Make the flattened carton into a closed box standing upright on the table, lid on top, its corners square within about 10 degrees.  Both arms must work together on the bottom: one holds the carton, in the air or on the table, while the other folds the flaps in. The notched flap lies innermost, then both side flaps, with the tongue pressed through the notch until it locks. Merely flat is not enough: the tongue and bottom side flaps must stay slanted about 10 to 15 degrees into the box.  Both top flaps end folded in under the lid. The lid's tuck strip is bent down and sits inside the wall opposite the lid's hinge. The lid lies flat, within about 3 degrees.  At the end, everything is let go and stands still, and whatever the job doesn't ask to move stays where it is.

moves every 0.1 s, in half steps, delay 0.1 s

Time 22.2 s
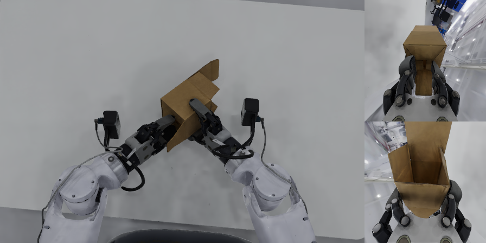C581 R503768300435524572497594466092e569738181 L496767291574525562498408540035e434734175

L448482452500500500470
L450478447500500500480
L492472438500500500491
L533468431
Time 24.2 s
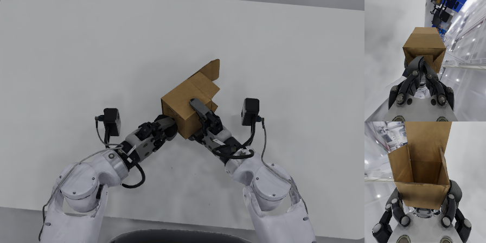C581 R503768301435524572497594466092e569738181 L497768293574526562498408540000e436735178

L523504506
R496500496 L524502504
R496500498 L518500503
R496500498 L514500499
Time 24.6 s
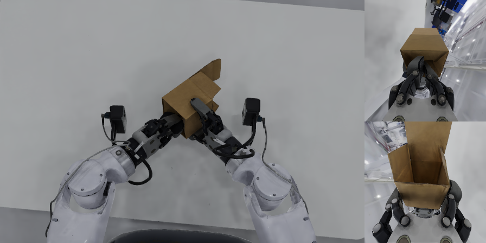C581 R504768301435524572497594466092e569738181 L500768295573526563498408540000e438735180

R494500496 L493494486
R494498496 L476488474
R496500498 L455480453
L444478444
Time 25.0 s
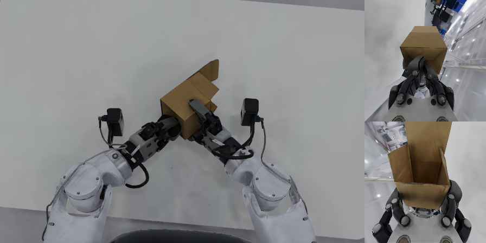C581 R503768300434524571497594466092e569738181 L497767292574525562498408540000e436734176

R504500504 L446482450
R506500504 L457482459
R506500504 L476488476
R504500504 L491496491
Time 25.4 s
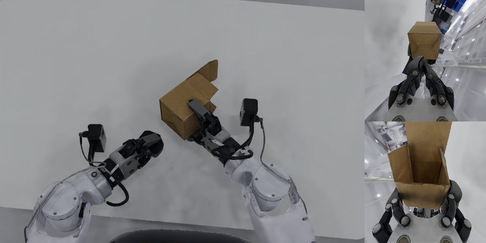C581 R502768300434524571497594466092e569738181 L489764283574525562497409540000e431731167

R504500504
R506500504
R506500504
R506500504
R506500504
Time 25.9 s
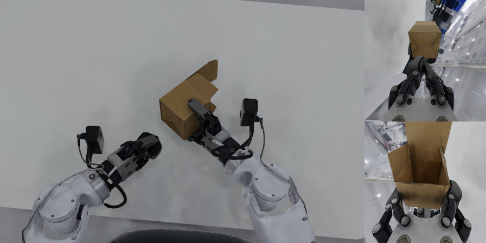C581 R502768300434524571497594466092e569738181 L487763282574525562498408540000e431730166

R506500504
R504500502
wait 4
R504504502519496479490 L479488483500500500515
R506508504539492455490 L460476467500500500515
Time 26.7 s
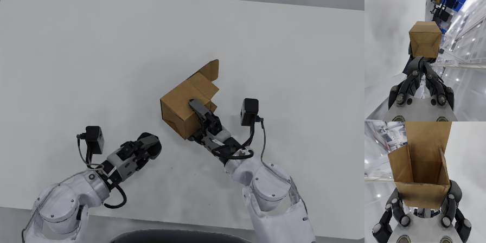C581 R503767300434524572497594466092e569738181 L487763282574525562498408540000e431730166

R504510502544488447490 L462478471500500502528
R502512500544488447490 L474482480500500500518
R504512500544488447490 L483486489501504508522
R502512500544488447490 L487490493501508518514
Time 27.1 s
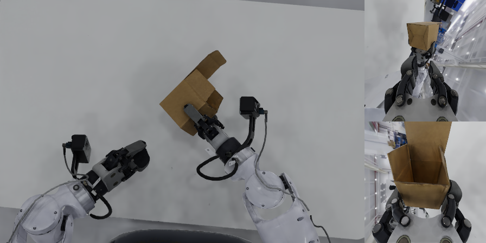C581 R504769301439523575536593501092e576737183 L480759276574526562499408540032e426726161

R504512502544490449490 L494486500503510520521
R504512502544490449490 L498488504503512518514
R504512500544488447490 L505488512505512518521
R504510502544488447490 L509488515505510520514
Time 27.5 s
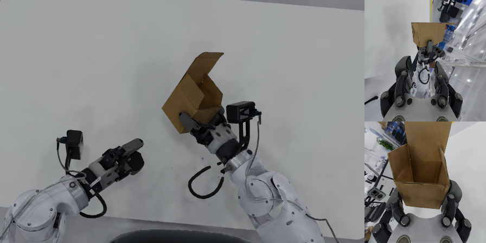C581 R505771301442521579567567532092e581736186 L479757276574535557514409539056e421726163

R504512502544490447490 L511488517503510520521
R504512502544490447490 L514490521503512520514
R502512500542488449490 L514492521505512520521
R504512502544488449490 L515494519505510518514
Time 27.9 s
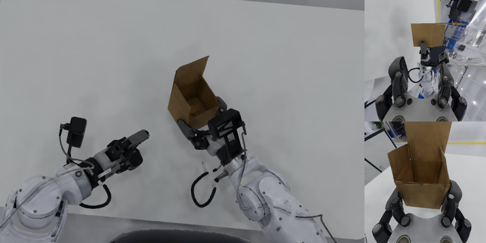C581 R506773302443516581582523553092e585734190 L481756279573545552530411535081e416729170

R506512502544490447490e509496515 L515498517503510518520
R506512502544490447490e509496513 L515500517503512520514
R504510502544490449490 L513502515503508512508
R504512502544490447490 L513506515
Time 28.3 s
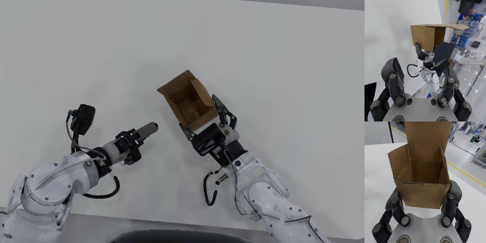C581 R507774302443511581577473558092e588733193 L483755283570553548543415530104e413731179

R504512502544488447490 L517516517
R504512502544488447490 L524518522
R506512504544490447490 L515512515
R506514504542490447490 L504504506
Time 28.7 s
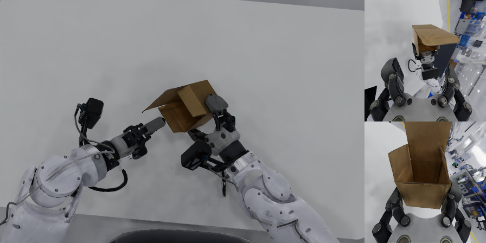C581 R508776302440506580554430546092e590732197 L487758285570553547544415530104e414732183

R506510504524494470490
R504506502505498492490
hold
hold
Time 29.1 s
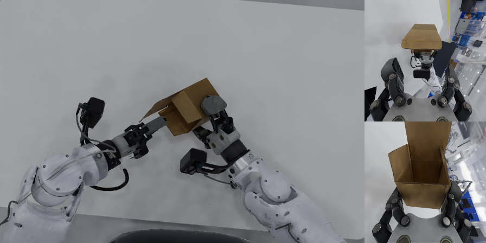C581 R508777303439505579539415536092e591731200 L487758286570553547544415530104e415733184

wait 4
L521524513
L542546523502500500500
L552552526
L550546530
L538532525
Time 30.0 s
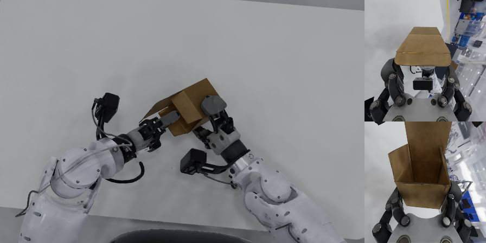C581 R508777303438506579539415536092e591731200 L495766291570553548544415529104e420735188

L527522516
L515514509500500500476
L508506505500500500476
L502504504500500500463
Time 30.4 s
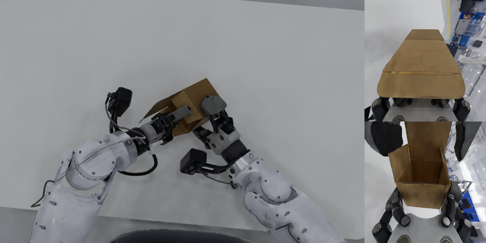C581 R508777303438506579539415536092e591731200 L500770294570553548544415529090e424737192

L504504504500500500476
L508506505500500500468
L513508507500500500479
L513510507500500500484
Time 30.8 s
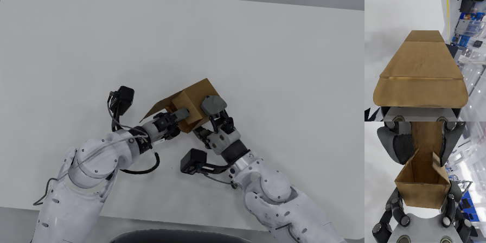C581 R508777303439506579539415536092e591731200 L501771295570553548544415529049e425737193

L515512509498500500494
L485490487
L455466463
L432450449
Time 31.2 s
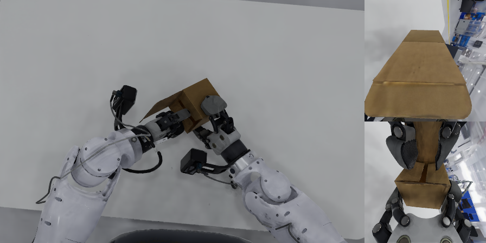C581 R508777303439506579539415536092e591731200 L500770294570553548544415529038e424736192

L428442445
L456462467
L485486489
L500500496
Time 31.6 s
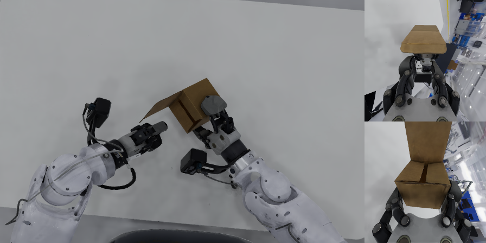C581 R508777303439506579539415536092e591731200 L490762287570553548544415529038e416733183

L500502494
L500502496
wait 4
L485488487
L468478478
R500506498489500515490 L473480486521508511500
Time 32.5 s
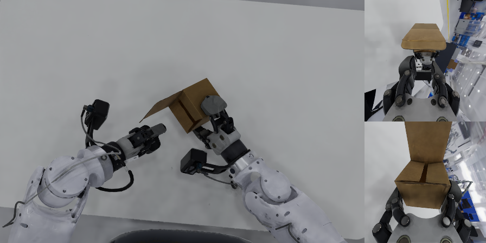C581 R508777303439506579538415536092e591731200 L488760285570553548544415529038e415732182

R500514496476502530490 L484488495540516521500
R502520498471504536490 L492496499546518525500
R500520496471502536490 L496498500546520525500
R502520496471502536490 L500500504546520525500
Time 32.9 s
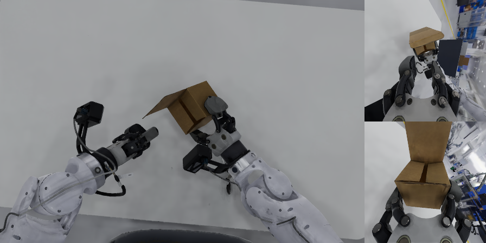C581 R508780302438506578555432549092e589732199 L484758285568548555558418500038e407729179

R502520496471502536490 L501502510548518525500
R502520496469504536490 L503508512546518525500
R502520496469504536490 L503510514546520527500
R502520496471502536490 L503506516548520527500
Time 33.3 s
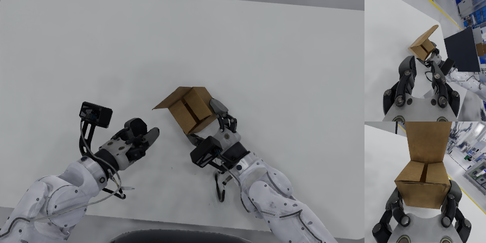C581 R508783301437506577570461560092e586734198 L484758287568541561569437465038e401726180

R502520496471502536490 L503504514546520525500
R502520496471504536490 L505506512546520525495
R502520496471504536490 L503506512548518525495
R502530498483502519490 L505508512548518525500
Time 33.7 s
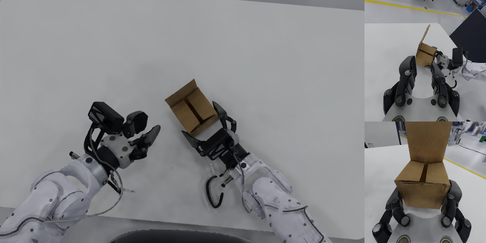C581 R507786300436506576576490564092e583735197 L485758290570532564571464440037e398725184

R502536500496502504490 L505508514546520525500
R502534498 L505506516546520527500
R502528494 L505508516548518527500
R502516498 L509508513544518523500
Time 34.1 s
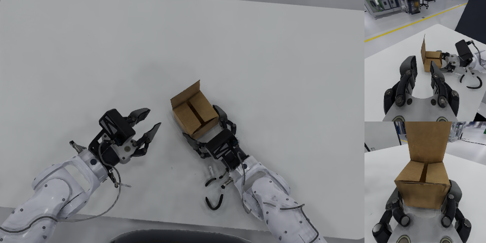C581 R508793299436505577577501564092e579736199 L486759294574522563564506423034e395724190

R500508498 L507510512542518523500
R500508498 L507508512525510512500
R500508498 L509510509506502504500
R500508496 L517508511
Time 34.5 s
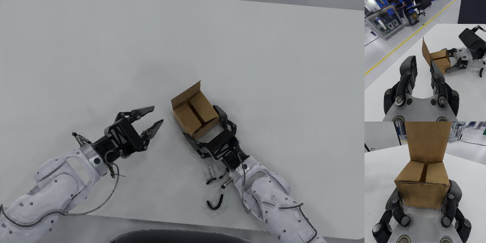C581 R508793299436504577577501564092e578736200 L487760296578517561554531422034e395724195

R500508496 L521510513
R500508496 L513508509
R500508496 L504502504
R500508496
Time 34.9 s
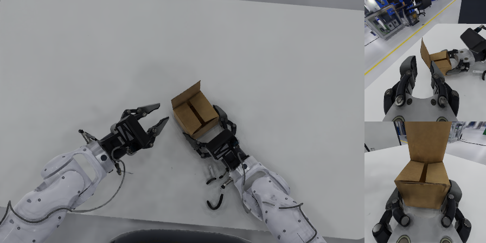C581 R508793299436504577577501564092e578736200 L490762298578517561554531422034e398727198

R500508496
R500506496
R500506498
R500506498
R500506498
R500506496
R500506496
R500506498
R500506498
R500506498
R500506498 L518504525494500498493
R500506498 L536506550488500497493
R500506496 L544502551492500499488
R500506496 L545504539496500500491
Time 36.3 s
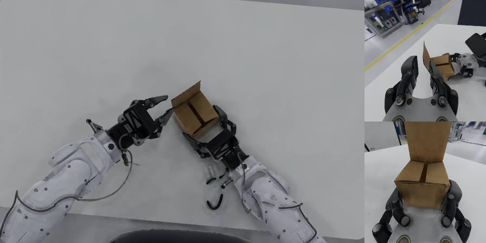C581 R508793299436505577577501564092e578736200 L495762304578519560555527421026e402729202

R500506498 L529504518498500500482
R500506498 L511504507500500500486
R500506496 L498506502500500500494
R500504498
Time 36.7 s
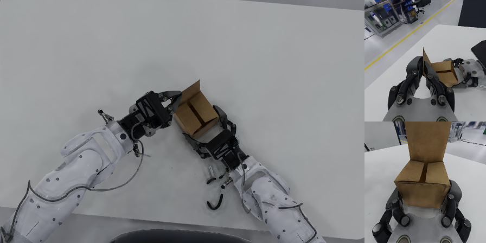C581 R508794299436505577577501564092e578736200 L500762308578519560555526421003e406731206

L498502502515500511500
R500504498 L496504502532500522500
L498504502538502525500
L496506502536502525500
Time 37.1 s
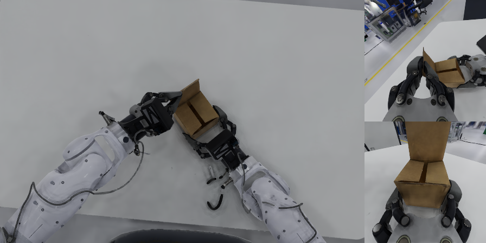C581 R508794299436505577577501564092e578736200 L500763308576518562552540425002e406731207

L496506502536502525500
L496506502536502527500
L494508504538502527500
L494510506538500525500
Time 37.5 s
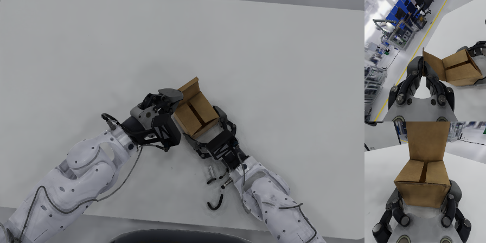C581 R508794299436505577577502564091e578736200 L500763309574515566541568439002e405730209

L494510504536502525500
L494510504536502525500
L492512507536500525500
L493514509536500527500
